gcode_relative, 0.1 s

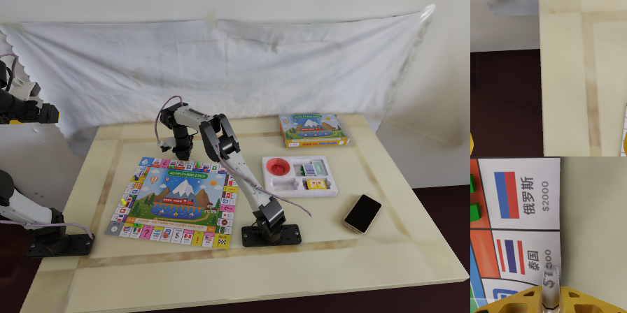R 374 -35 27, -2 -2 -100, 98 -17 -1, 9. L 275 390 328, 52 0 -85, -1 -100 0, 94. Camera -437 -198 863, 70 -4 -72, -5 -100 1

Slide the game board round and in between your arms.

T1 G91 G1 X-10.2 Y9.1 Z-0.1 A0.1 B0.0 C1.3 S2.2
